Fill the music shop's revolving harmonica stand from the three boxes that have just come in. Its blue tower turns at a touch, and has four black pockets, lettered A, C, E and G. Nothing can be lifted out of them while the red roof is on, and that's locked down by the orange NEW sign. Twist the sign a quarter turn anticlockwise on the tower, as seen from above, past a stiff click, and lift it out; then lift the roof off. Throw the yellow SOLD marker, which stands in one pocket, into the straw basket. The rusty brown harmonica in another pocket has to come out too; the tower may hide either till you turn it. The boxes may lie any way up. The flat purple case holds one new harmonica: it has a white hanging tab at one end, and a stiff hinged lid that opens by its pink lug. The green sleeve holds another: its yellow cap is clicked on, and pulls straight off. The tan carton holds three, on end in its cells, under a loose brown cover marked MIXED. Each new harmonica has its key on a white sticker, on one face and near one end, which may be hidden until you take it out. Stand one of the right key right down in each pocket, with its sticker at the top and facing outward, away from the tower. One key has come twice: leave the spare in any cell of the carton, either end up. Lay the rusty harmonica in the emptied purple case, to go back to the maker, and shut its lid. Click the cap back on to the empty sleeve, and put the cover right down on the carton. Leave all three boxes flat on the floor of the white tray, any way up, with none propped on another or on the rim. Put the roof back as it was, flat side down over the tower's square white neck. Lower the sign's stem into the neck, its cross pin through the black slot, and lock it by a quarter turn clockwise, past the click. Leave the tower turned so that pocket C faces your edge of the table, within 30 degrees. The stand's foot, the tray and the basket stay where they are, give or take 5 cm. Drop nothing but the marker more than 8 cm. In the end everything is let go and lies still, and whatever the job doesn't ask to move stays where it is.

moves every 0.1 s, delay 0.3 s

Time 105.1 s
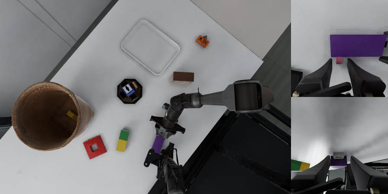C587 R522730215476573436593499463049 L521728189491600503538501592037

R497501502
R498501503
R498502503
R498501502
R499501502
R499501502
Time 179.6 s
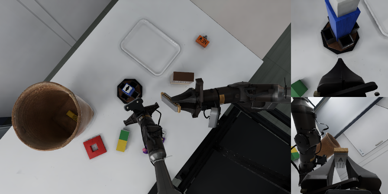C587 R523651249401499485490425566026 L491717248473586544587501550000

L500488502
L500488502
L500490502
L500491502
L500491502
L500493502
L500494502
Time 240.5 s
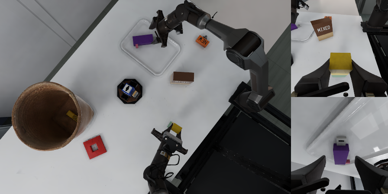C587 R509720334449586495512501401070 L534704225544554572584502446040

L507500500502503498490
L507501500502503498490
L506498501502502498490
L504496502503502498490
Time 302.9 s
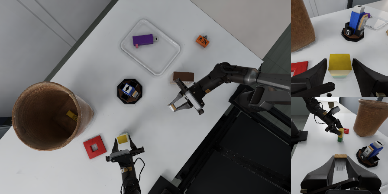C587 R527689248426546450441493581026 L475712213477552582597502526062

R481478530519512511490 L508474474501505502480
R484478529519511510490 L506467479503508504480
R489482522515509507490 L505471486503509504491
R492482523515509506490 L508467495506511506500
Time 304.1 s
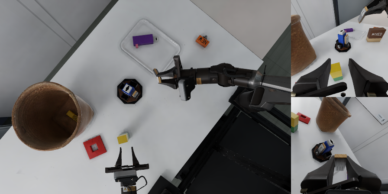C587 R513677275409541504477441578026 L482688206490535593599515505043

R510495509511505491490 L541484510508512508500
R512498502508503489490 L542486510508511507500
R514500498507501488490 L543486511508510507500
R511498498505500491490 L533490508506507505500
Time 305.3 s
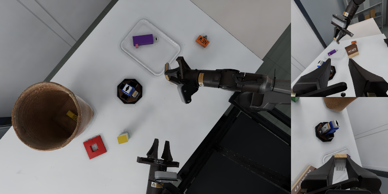C587 R522680277427566518460437567026 L518673216517512598589541480043

R510496470498487494490 L523504512501501503500
R512494463496483494490 L525505519501501502500
R511494467497485496490 L519506518
R512492464496483497490 L508504512
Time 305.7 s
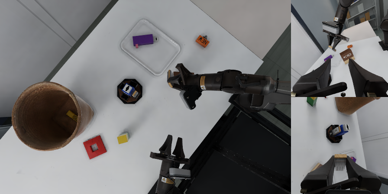C587 R525682270431572508448443564026 L529672219522508597586545477043

R512490460495482497490 L501503505
R510490465496484498490 L501504502
R512488463496482499490 L501504501
R514486461495481500490 L501504501
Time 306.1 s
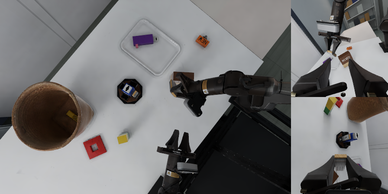C587 R529681259436576494435450557026 L535673224523506597585547477043

R512487466496483500490 L501504501
R513485466496483501490 L501504501
R513484467496483502490 L501504501
R513484468495484502490 L501504501
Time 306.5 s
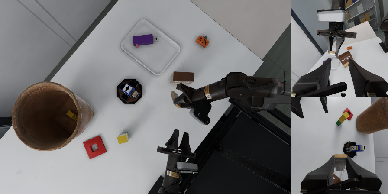C587 R532679248440577478424455547026 L535673224522506597585548477043

R510487476497488502490 L501504501
R509488480497489502490 L501503501
R509488482498490503490 L501502501
R509488482498490503490
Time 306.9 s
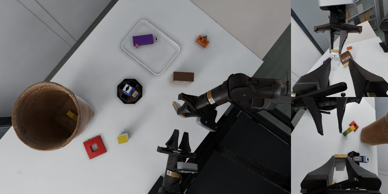C587 R535675239444575465418457538026 L535673224522507597585547477043

R509489484498491503490
R509490486498492502490
R508491486498493502490
R508491487499493502490
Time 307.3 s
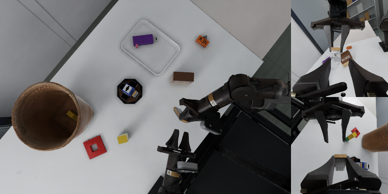C587 R536673235446573458416456532026 L535674224523507597585547477043

R508491487499493502490
R508491488499494502490
R507493491499495501490
R506494493499496501490
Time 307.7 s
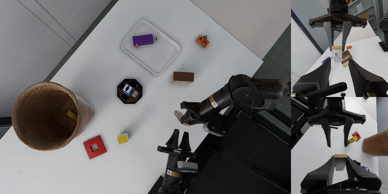C587 R537671232447571454415456529026 L535674224523508597585547476043

R505495494500497501490
R505495495
R505495496
R504496496
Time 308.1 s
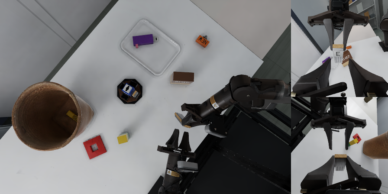C587 R538671230448571452414456527026 L535674224523508597585547476043

R504496496
R504496496
R504496496
R504495496
R504496497
R503498498
R503499498
R503499498
R503499498
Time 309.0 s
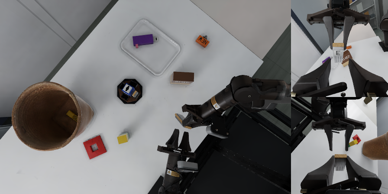C587 R538670230448570451415455526026 L535674224523508597585547476043

R503499499
R502499499
R502500499
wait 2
L501498506498500500500
L502497512497500501500
L502498511497499500500
L502500510
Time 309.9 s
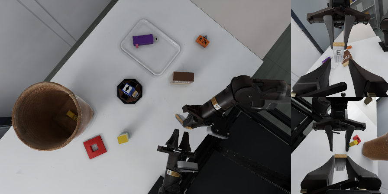C587 R539669229448570451415455525026 L535674224523508597585547476043

L502502509
L502502510
L501501506
L501500506
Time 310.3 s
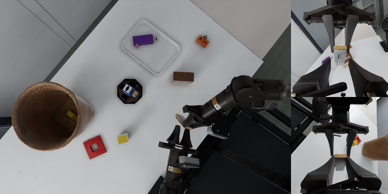C587 R539669229448570451414455525026 L536673228522511597585547475043

L501499506
L502499508
L502498507
L502498504
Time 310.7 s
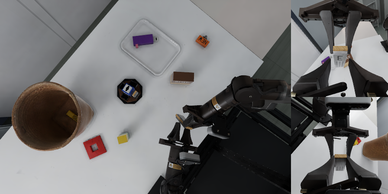C587 R539669229449570451414455525026 L536674230522512597585547475043

L501497502
L501497501
L500497500
L500498500
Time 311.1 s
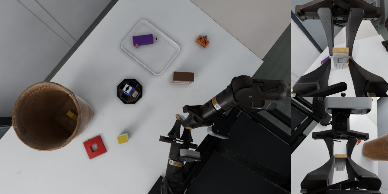C587 R539669229449570451414455525026 L536675232522512597585547475043

L500498500
L500498500
L500497500
L500497500
L500497500
L500497500
L500497500
L500497500
L501498500501501500460
L501498500501501500460
L501499499500501500474
L501499499500500500475
L501499500500500500475
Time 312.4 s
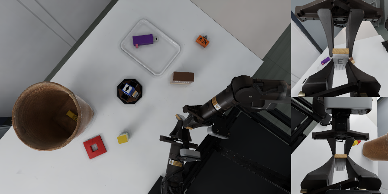C587 R539669229449570451414455525026 L537675233522512597585547475027

L501499500500501500475
hold
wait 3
R500500500500500500517
R500500500500500500517
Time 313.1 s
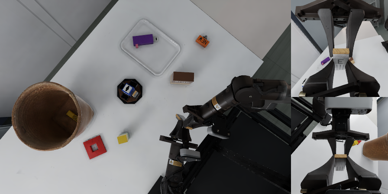C587 R539669229449570451414455525026 L537675233522512597585547475026

R500500500500500500513
hold
hold
hold
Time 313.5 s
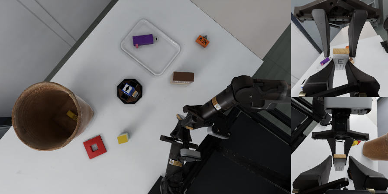C587 R539669229448570451414455525041 L537675233523512597584547474026

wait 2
R505494505
R510488510
R514482513
R515481515
R510488511
R505495506
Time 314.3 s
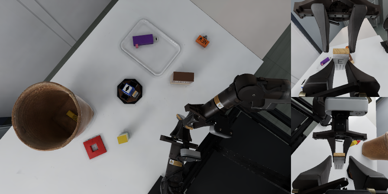C587 R541667231448570451415454526042 L537674233523512597584547474026

R502500503
R501501503
R501501503
R500501503
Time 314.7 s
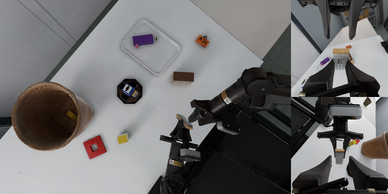C587 R544663233449570450414455525042 L537675233523512597584547474026

R500501502
R501501502
R500501502
R500501502
R500501502
R500501502
R500501502
R500501502 L485500496500495500490
L470500492500490500490
L459502488500487500490
L469506489499490500490
R496503502499504500460 L469506489498490499490
R491505503497509499460 L466505488499489499490
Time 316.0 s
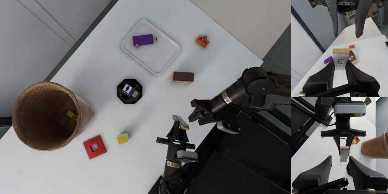C587 R544663233449570450414455525042 L531673232517510598586548481026

R487507503496513498475 L460504487499487499490
R489508503496512498495 L471506489498491500490
R489510502496512498500 L472505489499491500490
R487511502496513498500 L468505488499490499490
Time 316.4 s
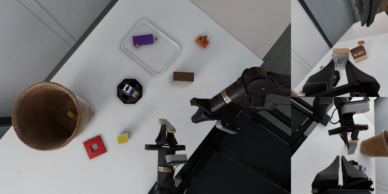C587 R543663234446569452416455529003 L519673228502510599588547493026

R486512503496515497500 L462505487499488499490
R488510502496512497500 L472504490499492499490
R488512503496512497500 L473503490499492499490
R487514503496513497500 L469503489500490499490
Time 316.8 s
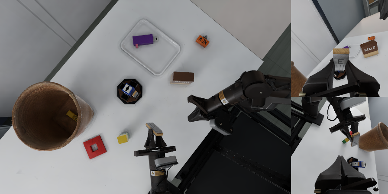C587 R539664235441568457420457542000 L507674225489511599588548505026

R485515503495515497500 L463502487500488499490
R488513502496512497500 L472502491500491500490
R488513502496512497500 L470502491500491499490
R487514503496513497500 L466502491500490499490
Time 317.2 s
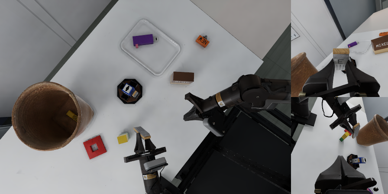C587 R535666236437568463426460554000 L496674221477512596587548515026

R485516503496515497500 L460501490501488499490
R488514503497512498500 L471501493501492500490
R488513503496512498500 L469500493501491500490
R487514502496513498500 L464499491501489500490
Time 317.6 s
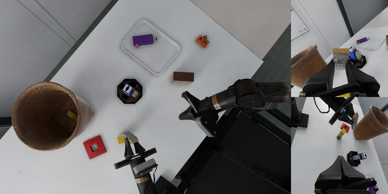C587 R532669237434568469433464565000 L485674218464512593584548526026

R485515502495515497500 L458499489501487500490
R489513502497512498500 L468500492501490500490
R486515503496514498500 L482502496500495500490
R482517503495518498500 L494502499
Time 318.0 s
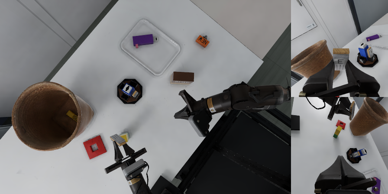C587 R528672238432569476442469575000 L473674215453512588580547536026

R478520503493522498500 L498502500
R476520504493524498500 L499502501
R475518503493524499500 L499502501
R474518502492523499500 L499502501
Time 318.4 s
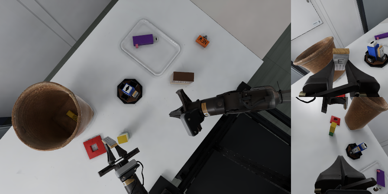C587 R524677240431571486455474586000 L468674213447512584578547542026

R475518501492523499500 L499502501
R476520501493522499500 L499502501
R478521502493523498500
R478522502493523497500
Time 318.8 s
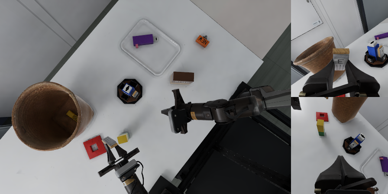C587 R517684243432573501481481596000 L468674213447512584578547542026

R479523502493523497500
R479524502493523497500
R480525502494523497500
R480525502494523497500
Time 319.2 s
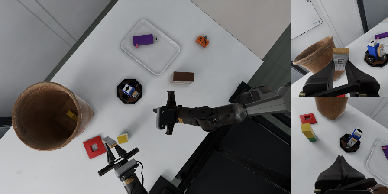C587 R509691245435575513507488599000 L467675213448512584578547542026

R480526501494522497500
R481526501494522497500
R481527501494522497500
R482528501493523497500
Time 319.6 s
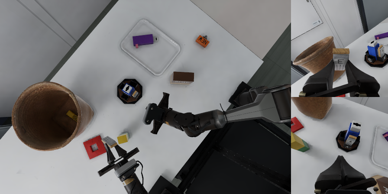C587 R502699246443579525533494594000 L467674213448512584578547542026

R482530501493523496500
R483531502493524496500
R485530505495518497500
R489528509496512498500
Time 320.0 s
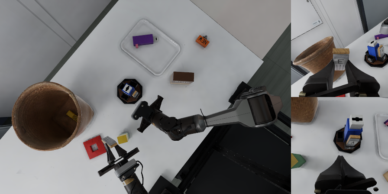C587 R494707247452582532555499583000 L467674213448512584578547542026

R492523510498508498500
R495515506499505499500
R496512505
R497512504
